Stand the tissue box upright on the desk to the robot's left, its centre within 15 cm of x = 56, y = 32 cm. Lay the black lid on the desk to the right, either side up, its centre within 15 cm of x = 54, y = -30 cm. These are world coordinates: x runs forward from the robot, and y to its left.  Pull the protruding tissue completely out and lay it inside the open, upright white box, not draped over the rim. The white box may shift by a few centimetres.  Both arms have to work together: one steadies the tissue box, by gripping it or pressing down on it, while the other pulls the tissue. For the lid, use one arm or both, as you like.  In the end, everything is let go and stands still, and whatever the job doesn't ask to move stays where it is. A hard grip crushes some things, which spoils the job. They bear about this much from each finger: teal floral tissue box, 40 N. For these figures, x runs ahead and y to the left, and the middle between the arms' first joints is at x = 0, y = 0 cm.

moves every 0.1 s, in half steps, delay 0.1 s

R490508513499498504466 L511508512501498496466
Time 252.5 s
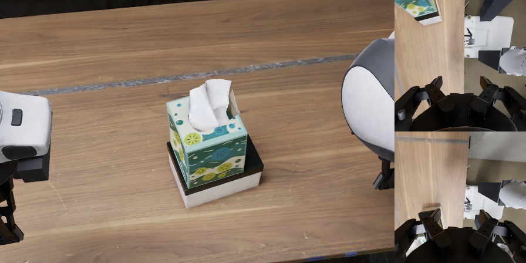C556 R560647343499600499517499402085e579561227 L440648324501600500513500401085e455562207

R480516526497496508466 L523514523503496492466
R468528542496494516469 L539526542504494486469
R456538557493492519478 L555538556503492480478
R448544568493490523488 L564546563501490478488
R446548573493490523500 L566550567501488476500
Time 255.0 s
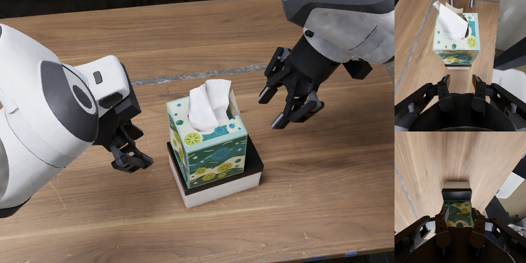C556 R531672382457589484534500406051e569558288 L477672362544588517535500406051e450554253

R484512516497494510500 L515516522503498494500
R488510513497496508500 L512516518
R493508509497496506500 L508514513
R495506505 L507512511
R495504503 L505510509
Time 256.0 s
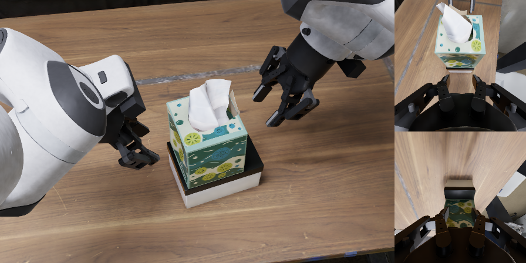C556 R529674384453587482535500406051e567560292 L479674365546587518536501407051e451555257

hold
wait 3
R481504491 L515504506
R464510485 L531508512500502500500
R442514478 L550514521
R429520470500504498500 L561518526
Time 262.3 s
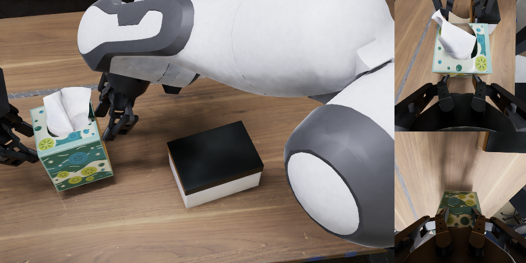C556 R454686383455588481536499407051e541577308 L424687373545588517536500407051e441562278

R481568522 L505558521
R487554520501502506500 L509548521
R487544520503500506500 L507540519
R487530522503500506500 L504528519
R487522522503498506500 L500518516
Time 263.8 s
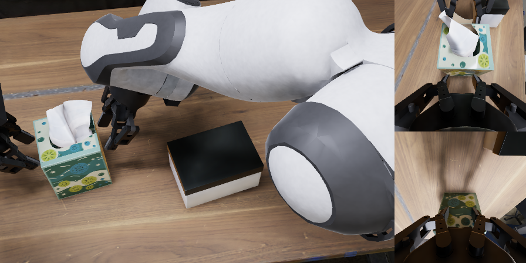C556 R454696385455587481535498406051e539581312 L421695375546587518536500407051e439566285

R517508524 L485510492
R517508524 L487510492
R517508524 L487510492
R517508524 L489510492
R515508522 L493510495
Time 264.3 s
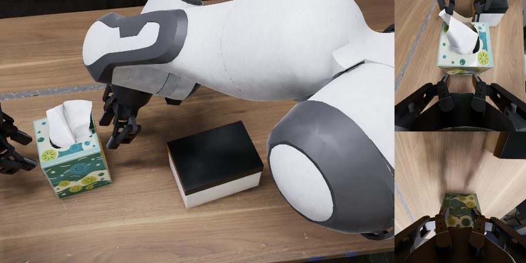C556 R455696386455587481536498407051e539581312 L419696374546587518536500407051e438566285

R508508515 L498508498
R501510508 L502504500
R494508501 L504500503
R492506501 L502498502
R492502503 L502498502
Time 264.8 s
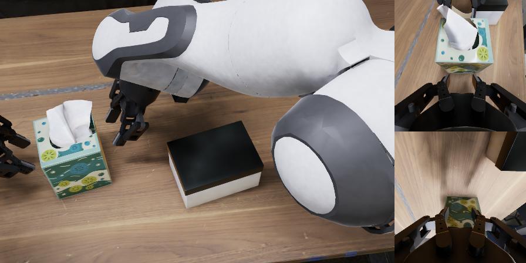C556 R457697388454587481536499407051e540582313 L418697373547587518535500406051e438567285

R495500505
R499498506
R499500504
hold
hold
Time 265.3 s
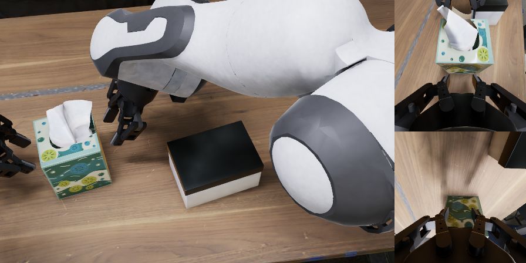C556 R456697388453586481536500407051e540582314 L419697374547587518535500406051e438566285

hold
R518496500 L503482492
R534490501503502496500 L508466485498498502500
R555484499503502492500 L514442474497498506500
R573478494503500490500 L520422458495498507500
R588470488503500490500 L528408445495500509500
R597466481504498488500 L535402436493498509500
R602464476504496488500 L546408432493498509500
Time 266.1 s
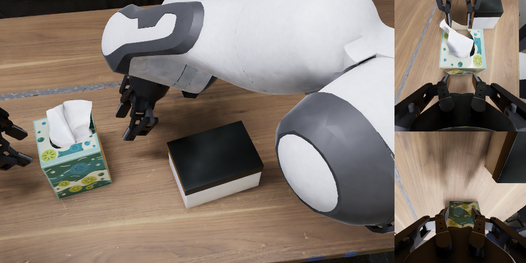C556 R462696391455588483534500406051e541581313 L419689373544588518535502406051e439563280

R605466472504496486500 L554416429492498511500
R605468470504496488500 L570434431492498511500
R605472468502496488500 L582448434492498511500
R607474468502496488500 L592468444492498511500
R607478468502496486500 L595484452494498513500
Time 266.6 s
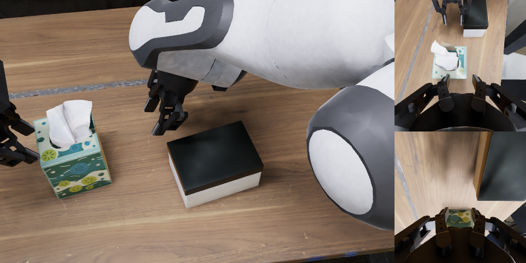C556 R478692392460591487533501406051e547574308 L430674365540590515534500406051e443556262

R605480468502494488500 L596498461496496514500
R603480468502494488500 L594506464496496514500
R603484468502494488500 L591510468496496514500
R603484468502496488500 L589510470498496514500
R603488468502496488500 L589510472498496516500
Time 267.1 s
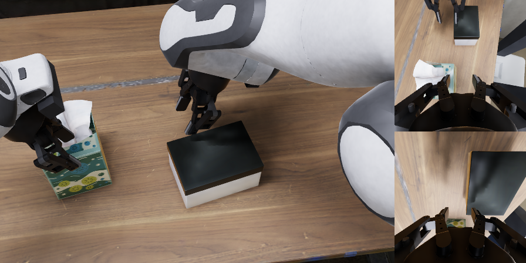C556 R494691391466593489534501406051e552570305 L448673362536593512534499406051e447555255

R603490470502496488500 L589510472498496516500
R601492469502496488500 L586514477498496516500
R601494471502496488500 L583520483498496514500
R599498471504496488500 L576532492498496514500
R599500473504496488500 L570544501498496514500
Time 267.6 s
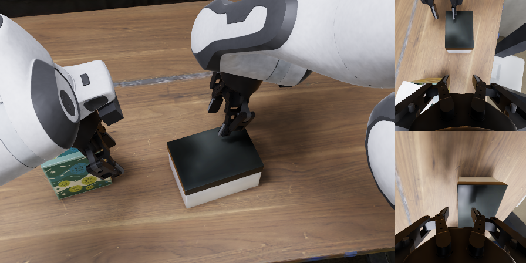C556 R510691391471595489534500406051e556567302 L466676360530595510534499406051e450555254

R594502474504496488500 L559560512498496516500
R588504476505496491500 L548568521498498514500
R570502477505498493500 L533562523498498512500
R560500478505498493500 L525554528499498510500
R549500478505496493500 L518546529499498510500
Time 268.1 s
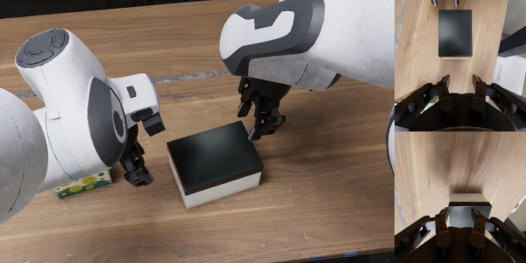C556 R524693390476597490534499406051e559565300 L476684361525596508534499406051e453556261

R545498480505496495500 L514538528499498508500
R541498481505496495500 L515534526499498508500
R537496481505496495500 L513528524499496508500
R531494482503496494500 L509522519501496506500
R529494482 L510520517501498506500
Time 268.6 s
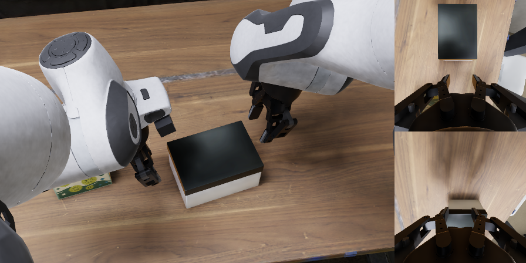C556 R529694389478597491534499406051e561565300 L479690364522597507534499406051e454558268

R529494482 L508518515501498506500
R531494482 L510520515501498506500
R533496482503498496500 L510520515501498506500
R529494482 L508518513501498506500
R525494481 L507514511
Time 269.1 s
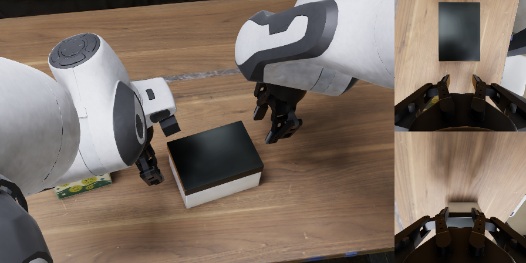C556 R532695389479597491534499406051e561565300 L480693366522597507534499406051e455559271

R519492482505496497500 L505510509
R517492482505496497500 L503506508
R517490482 L503504506
R515490482 L503504505
R512492484 L502504502
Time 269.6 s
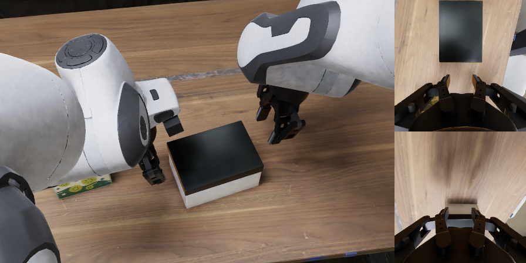C556 R533695389480598492535499406051e561564300 L480694366520598507535500406051e455560273

R508492487
R505496493
L496500501
hold
R497504504
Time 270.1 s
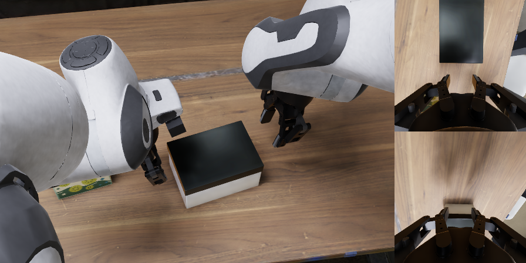C556 R535694387481598493535500406051e563563297 L480694367519598507535500406051e456560273

R497504506
R497504506
R497504506
R497504506
R499504506
R499504506
R499504506
R497518504 L500514500
R496534501 L500530500
R488546498498502500500 L506544503
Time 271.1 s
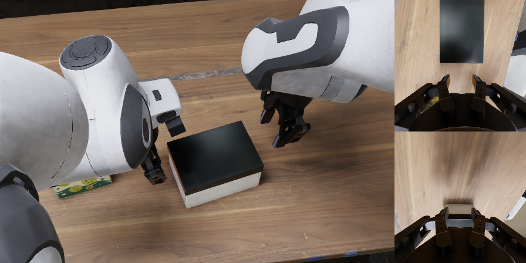C556 R535694387481598493535500406051e562563297 L480695367519598507535500406051e456560274

R483554494 L513554506
R473542490 L525544509
R465528489 L534532515
R463512489 L538516517
R465502491 L538506517
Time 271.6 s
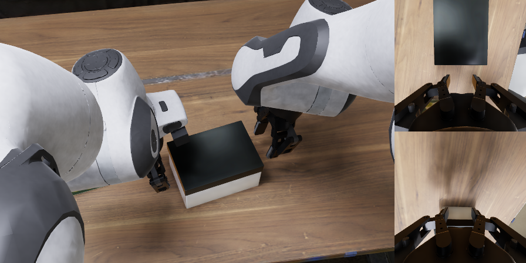C556 R532702385482598492536499407051e560566301 L482702367518598506534500406051e457563279

R467498491502506502500 L534500515
R469498490502506502500 L531500512
R477496491500506502500 L521498509
R483496490500506502500 L513498506
R484490486498506502500 L514492502
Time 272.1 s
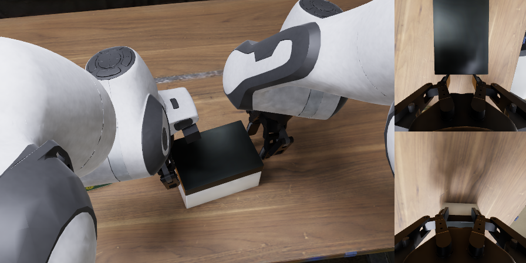C556 R529702385482598493537500407051e559566302 L486702369518598507534500406051e459564281

R484482484498506502500 L512484500
R484468482498506502500 L512470498
R485454480 L513458496
R485438480 L513440494
R485426476 L513426492
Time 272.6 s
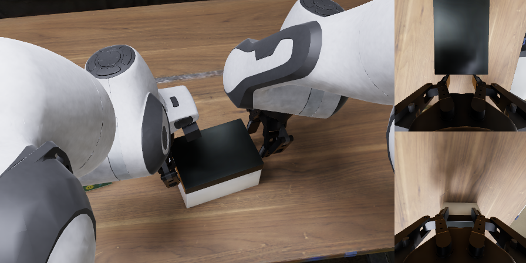C556 R528701386481598494536501407051e560565301 L486701369518598507535501406051e458563280

R485428474 L514428490
R486436472 L514436490
R486454472 L514454488
R486470472496504501500 L514470488
R486482470494504501500 L514482488
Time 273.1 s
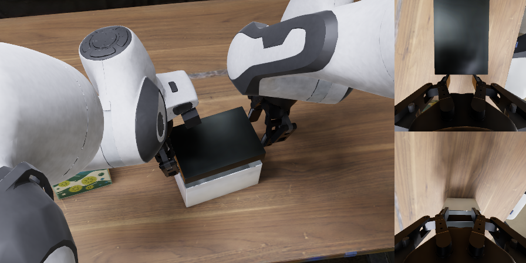C556 R528692386481598495536502407051e562562296 L486692370518598508535501406051e457561275

R486486470494504499500 L514486486
R486486470494504499500 L514488486
R486486472494504501500 L514488488
R485486474 L514486490
R485488478 L511488491
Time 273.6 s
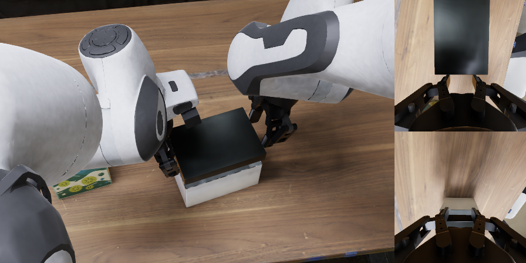C556 R529692385481598494535501406051e562562295 L486692369518598507535500406051e457560274

R484490484 L511490495
R484494486 L510494497
R484498488 L512496500
R483498490 L512496500
R483498490 L512496500
R483498490 L512496502
R483498490 L512496502
R483498490 L512496502
R483498490 L512496502
R483498490 L512496502
R483498490 L512496502
R483498490 L512496502
R498494500498504502500 L524492515502504498500
R513492512498506502500 L536488531502508498500
R533486527498510502500 L553482554502512498500
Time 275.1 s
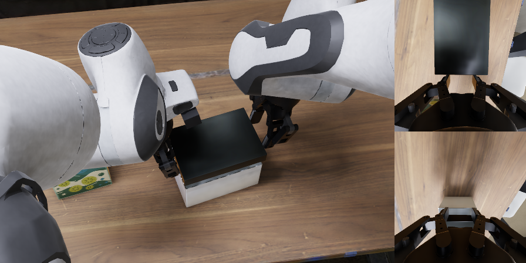C556 R529690384481598493534500406051e563561294 L487691369518598507534500406051e457560273

R547482541500514502500 L567482572500514498500
R556478552500516502500 L575486585500516498500
R559478558500516502500 L578494591498516498500
R558478560498516502500 L580502594498516498500
R558482562498516502500 L578504595498516498500
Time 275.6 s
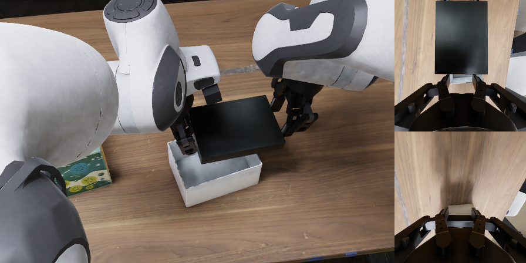C556 R539687390481598495526500403051e565561294 L496685378519598506526501403051e459562277

R558490564498516502500 L578510597498516498500
R558498566498516502500 L580512598498516498500
R556512566498516500500 L579520600498516498500
R556520566498518502500 L579528600498516498500
R554532566496518501500 L577540599498518498500
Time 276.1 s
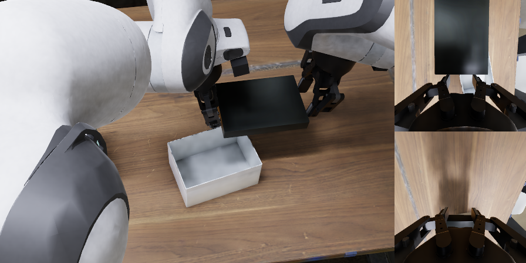C556 R552684399480598498516501401051e567562297 L508683391519598504516501401051e463569288

R554540566496518501500 L577548599499518496500
R550550565497518504500 L575556599499518496500
R548556565497518504500 L574562597499518496500
R546560565497516504500 L572568597499520496500
R546564565499516504500 L572570597501520494500
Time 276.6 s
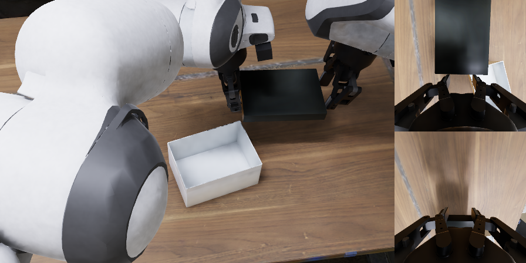C556 R563688406481598499506500400051e568566304 L518687403518598502508500400051e468579299

R537574557499518504500 L565580589501522494500
R529584550501518504500 L557588582501522494500
R515596536501518504500 L543600566501520494500
R502604527502516502500 L533606555501520492500
R492598517502512502500 L521600539501516492500
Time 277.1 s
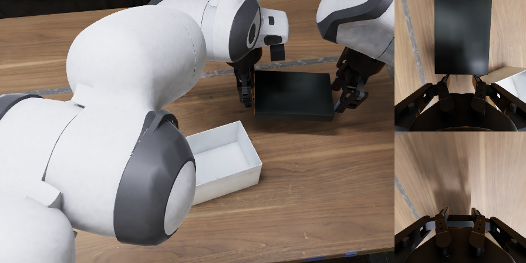C556 R572700412481598500494499400051e568573314 L526700414517598499496499400051e473597311

R482590512504510503500 L510590528501512492500
R481574509503506505500 L505570521503508492500
R481560507503504505500 L504554517503506492500
R485548510503502505500 L506544517503504490500
R488542513505502505500 L508538517503504490500
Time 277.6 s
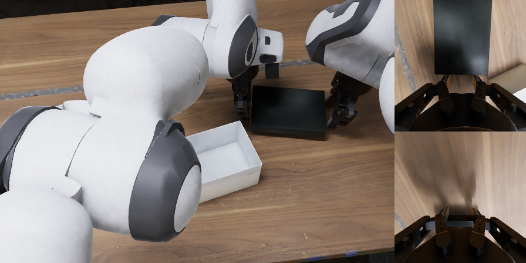C556 R571712411481598500490498401051e567578319 L526713415517599496491498400051e474606315

R492532513505502505500 L507530519505504491500
R496526514505500505500 L507524519505504491500
R506520513505500505500 L502518518503502490500
R513516512505500505500 L496514518503502490500
R515514512505498505500 L492514517503502490500
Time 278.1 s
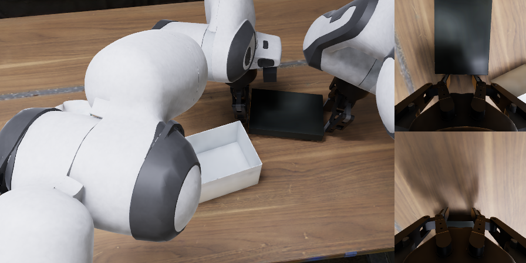C556 R570715411481598500488498401051e567580321 L525716416517599497490498400051e474608315

R519512511506498503500 L485514518503502490500
R525510511506498503500 L481512518503502490500
R529508510506498503500 L476510517503504492500
R535506509506498503500 L472510514501504492500
R533506509 L472510512501504492500
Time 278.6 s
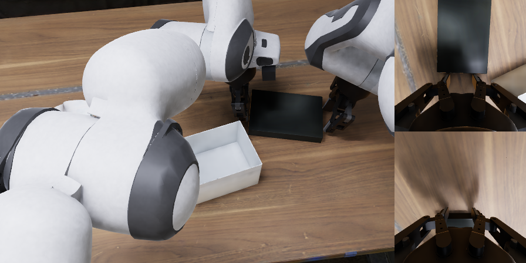C556 R571715411480598500488498401051e568580321 L525715417517598497491499400051e473608316

R529506508 L476510511501504492500
R523506509 L481510509501504492500
R519506509 L483510508501504492500
R517506508 L483510508501504494500
R513506508 L485510508501502494500
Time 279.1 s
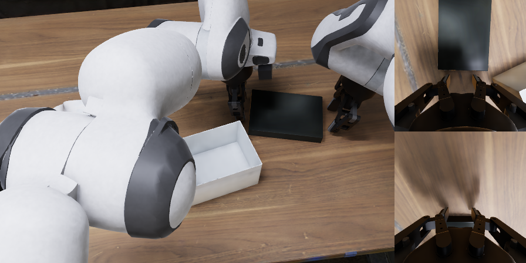C556 R573715411479598501488499401051e569580321 L523715417518598497490499401051e472608316

R507506507 L489512505
R501506504 L496512501
R497506504 L502510498
R498506502 L505506497
R500506502 L504500499
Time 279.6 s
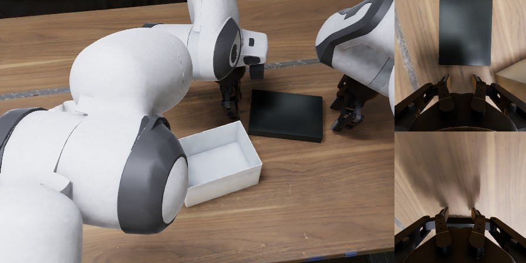C556 R575715412479598502489500401051e570580321 L521716418521598498489500401051e471608317

R502506502
R502504502
hold
hold
hold
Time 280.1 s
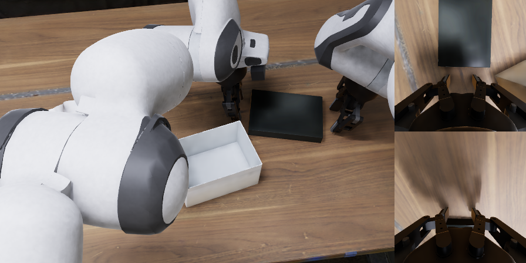C556 R575716411479598502489500401051e570580321 L522717418521598498489500401051e471609317

hold
hold
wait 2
R500480498503494496500 L488488496500496500500
R502460498505488495500 L479478493498490498500
R500432498510478489500 L466466485496484497500
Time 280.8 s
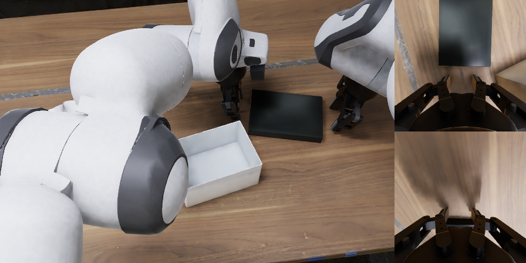C556 R575716412479598503490501401051e570580321 L521716419521598498490500401051e470608316

R501406494514470488500 L455460478495480495500
R492390487516464484500 L446454468493476495500
R485384476518460484500 L440450464493474493500
R469394461521456483500 L439448459493472493500
R454406451521454483500 L441448458493472493500
